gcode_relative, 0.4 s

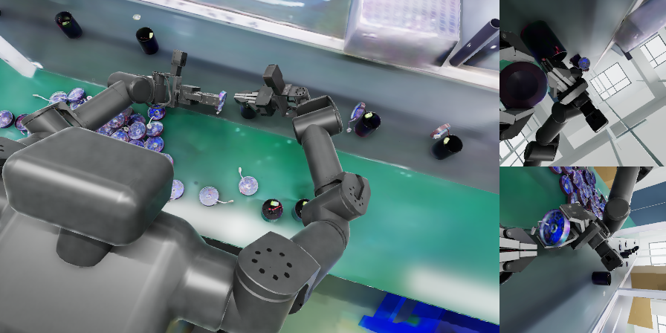R 499 -7 80, -2 91 -40, 100 -2 -9, 3. L 464 48 89, 10 -99 6, -55 0 83, 60. Camera 54 -190 921, 28 9 -96, 34 -94 1

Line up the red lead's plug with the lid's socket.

T1 G91 G1 X0.4 Y-3.5 Z3.0 A9.7 B2.9 C-4.3 S0.0
T2 G91 G1 X1.6 Y-7.0 Z-0.2 A-1.9 B0.7 C-0.5 S18.7
